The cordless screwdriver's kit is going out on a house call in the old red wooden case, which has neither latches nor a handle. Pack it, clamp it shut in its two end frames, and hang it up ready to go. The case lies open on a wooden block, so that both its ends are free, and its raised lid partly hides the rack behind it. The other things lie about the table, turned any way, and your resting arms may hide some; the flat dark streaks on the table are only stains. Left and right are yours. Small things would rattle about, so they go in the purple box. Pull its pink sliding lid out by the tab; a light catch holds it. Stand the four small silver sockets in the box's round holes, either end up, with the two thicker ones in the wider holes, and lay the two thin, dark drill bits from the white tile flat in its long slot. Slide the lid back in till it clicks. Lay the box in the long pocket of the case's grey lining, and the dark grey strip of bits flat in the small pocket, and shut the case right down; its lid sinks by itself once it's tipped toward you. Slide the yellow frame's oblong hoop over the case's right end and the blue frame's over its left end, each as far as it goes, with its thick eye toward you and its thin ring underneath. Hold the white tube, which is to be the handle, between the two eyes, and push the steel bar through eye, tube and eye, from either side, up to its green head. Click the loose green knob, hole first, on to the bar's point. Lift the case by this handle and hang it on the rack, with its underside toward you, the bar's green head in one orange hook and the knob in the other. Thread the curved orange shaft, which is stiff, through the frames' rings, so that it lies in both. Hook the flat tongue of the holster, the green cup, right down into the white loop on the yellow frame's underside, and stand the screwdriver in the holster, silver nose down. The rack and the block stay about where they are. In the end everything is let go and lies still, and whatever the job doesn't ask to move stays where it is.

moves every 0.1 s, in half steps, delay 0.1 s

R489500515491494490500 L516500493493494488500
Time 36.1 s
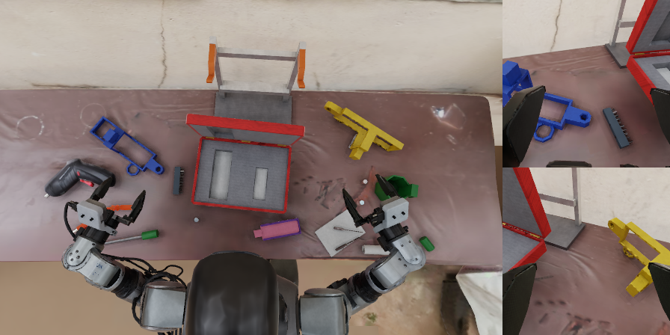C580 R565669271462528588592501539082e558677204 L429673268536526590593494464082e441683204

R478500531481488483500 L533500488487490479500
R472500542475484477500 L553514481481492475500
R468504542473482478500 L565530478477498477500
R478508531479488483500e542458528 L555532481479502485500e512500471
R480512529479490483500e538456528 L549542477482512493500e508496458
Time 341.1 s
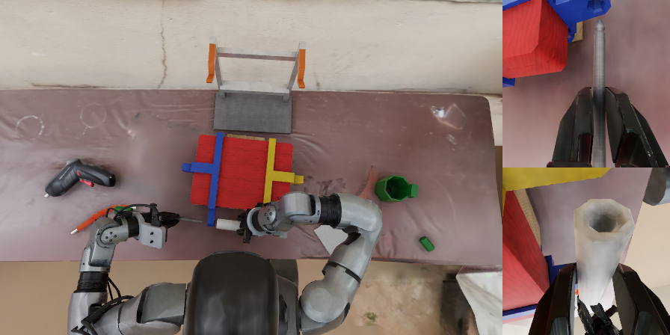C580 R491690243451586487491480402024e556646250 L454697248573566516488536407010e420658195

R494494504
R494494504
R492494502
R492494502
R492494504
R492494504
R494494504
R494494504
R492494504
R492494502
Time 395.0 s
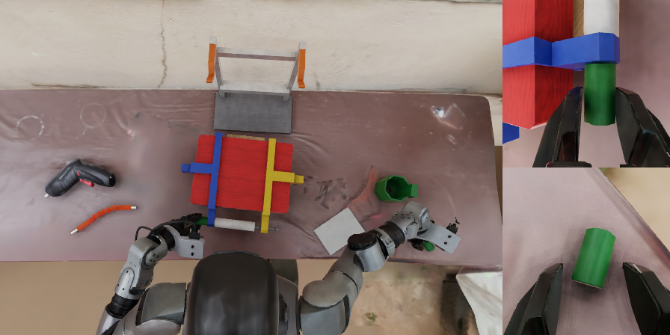C580 R627716233554573458439499420043e565665230 L468698247555574539489552416023e429665185

R512486493492496492500
R512488493492496494500
R512486493492496494500
R514486491492496494500
R520480491494496492500
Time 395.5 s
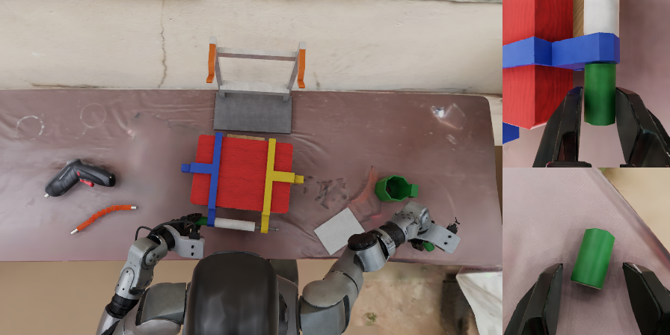C580 R627716232553573458439498421043e565664230 L468698247555574539489552416023e429665185

R520482491494496492500
R516486491492496494500
R514488491492496494460
R512486493494496492460
R512484495494496492471
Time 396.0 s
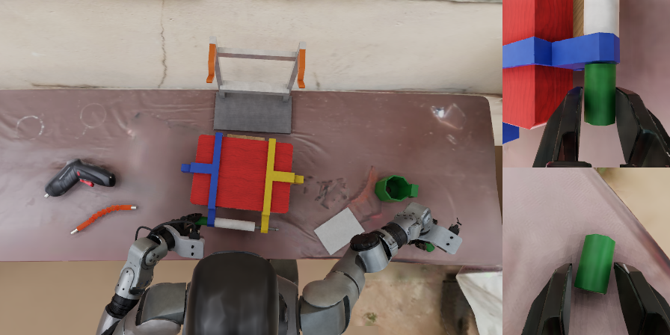C580 R628715232553573458440498420026e566664229 L468698247555574539489552416023e429665185

R514484493494496492478
R512486493492498494478
R512486493494498494478
R512486493494498492490
R512486493494496492490
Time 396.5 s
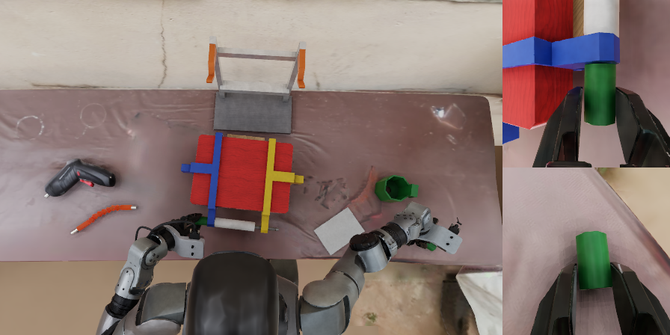C580 R628715232554573458440499420022e566664229 L468698247555574539489552416023e429665185

R512486493492496494490
R512488493492496494490
R512488493492498494490
R512486493494498492490
R512486495494496492490
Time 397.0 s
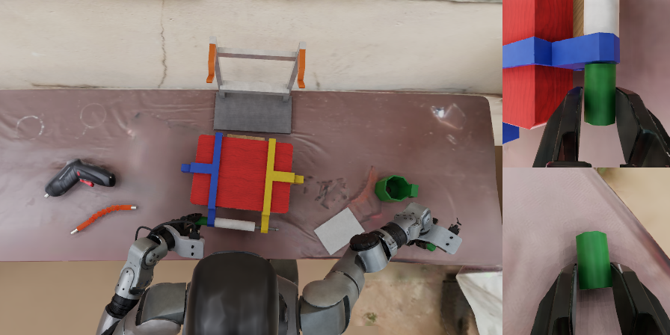C580 R628715232553573457439498421022e566664229 L468698247555574539489552416023e429665185

R514484495494496492490
R512486495494496494490
R512488493492496494490
R512486495494496494490
R512486493494496494490
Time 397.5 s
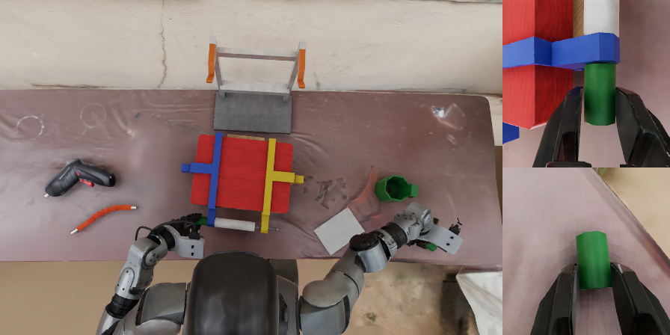C580 R628715232554573458439498420022e566664229 L468698247555574539489552416023e429665185

R512486495494496492490
R510488493494496494490
R510490493492496494490
R510488493494498494490
R510490493494498494490
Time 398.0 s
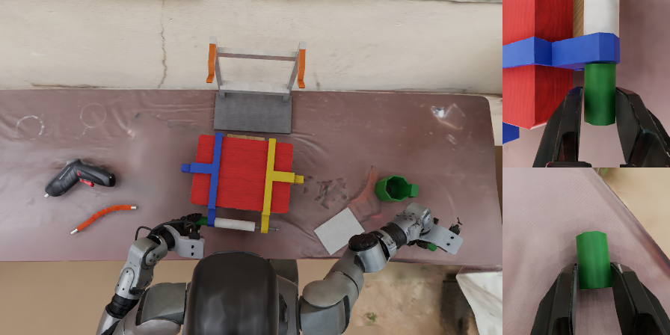C580 R628715232554573458440498420022e565664229 L468698247555574539489552416023e429665185

R512486495494498492490
R512486495494496494490
R512486495494496494490
R514484495494496492490
R512486495494498492490
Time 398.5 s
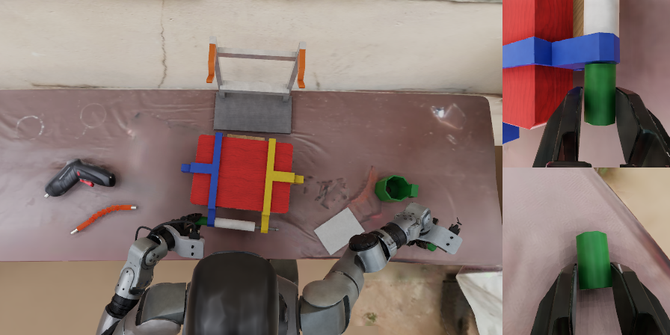C580 R628715232554573458440498420022e566664229 L468698247555574539489552416023e429665185

R512486495494498492490
R512488495494496494490
R514484495494496494490
R514484495494496494490
R512486495494496494490
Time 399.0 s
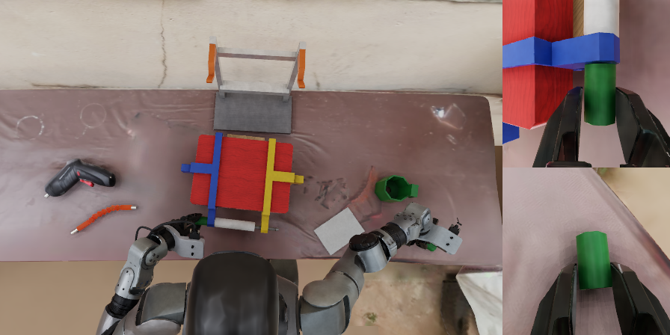C580 R628715232554573458439498420022e566664229 L468698247555574539489552416023e429665185

R512486495494496494490
R512486495494498492490
R510488495494496494490
R512486495494498492490
R514484495494496492490
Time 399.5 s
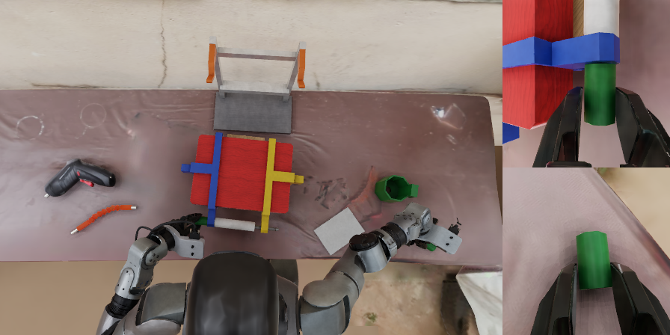C580 R628715232554573458440498420022e566664229 L468698247555574539489552416023e429665185

R512488493494496494490
R512486493494496492490
R510488495492496494490
R510488495494496494490
R512486493494498494490
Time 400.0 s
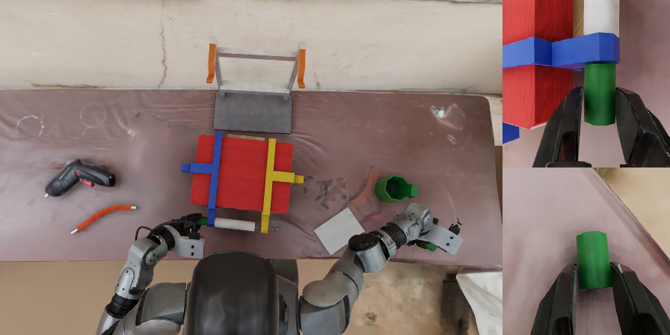C580 R628715232554573458440499420022e565664229 L468698247555574539489552416023e429665185

R514484495494498492490
R512486493494498494490
R512488495494496494490
R512486495494496492490
R510488493492496494490
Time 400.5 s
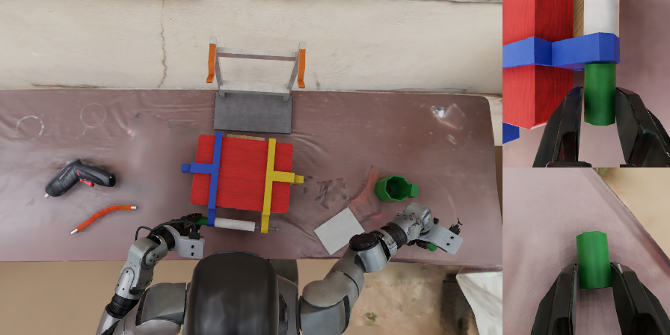C580 R628715232554573458439499420022e566664229 L468698247555574539489552416023e429665185

R514486493494496492490
R514486493494496494490
R512486493494496494490
R512486493492498494490
R512486493494498492490
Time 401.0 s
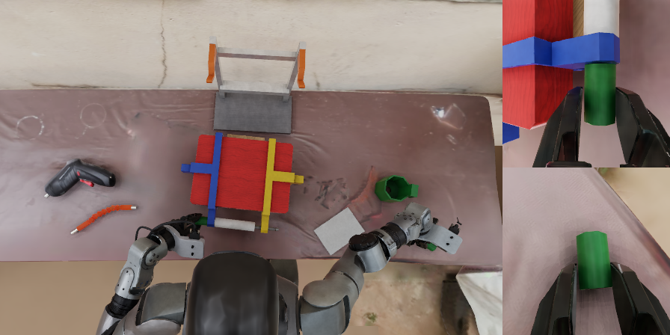C580 R628715232554573458440498420022e566664229 L468698247555574539489552416023e429665185

R510490493492498494490
R512488495494496492490
R510488493492496494490
R512486495494496492490
R512486493494496494490
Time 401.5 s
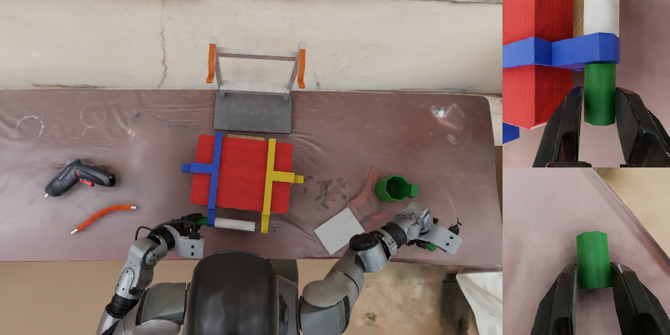C580 R628715232554573458439499421022e566664230 L468698247555574539489552416023e429665185

R512488493492496494490
R510488493492496494490
R512488493492496494490
R512486495494496492490
R514484493494496492490
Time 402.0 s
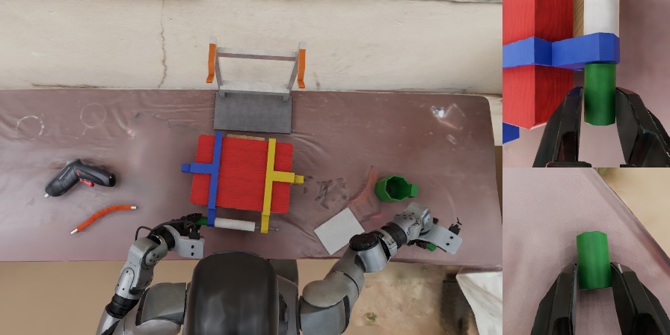C580 R628715232554573458439498420022e566664229 L468698247555574539489552416023e429665185

R512486495494496492490
R512486493494496494490
R510488493492496494490
R510488493492496494490
R510488493494498494490
